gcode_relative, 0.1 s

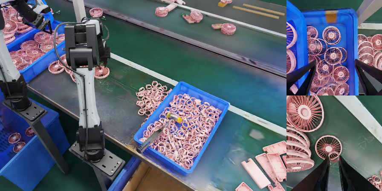R 371 67 61, 15 8 -98, 62 -79 3, 25. L 346 429 151, 40 1 -92, 4 -100 1, 97. Camera -215 -559 775, 55 36 -75, 55 -84 0

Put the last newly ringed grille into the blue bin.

T1 G91 G1 X0.0 Y0.0 Z0.0 A0.2 B-0.1 C0.2 S14.1
T2 G91 G1 X0.0 Y0.0 Z0.0 A0.0 B0.0 C0.0 S98.2
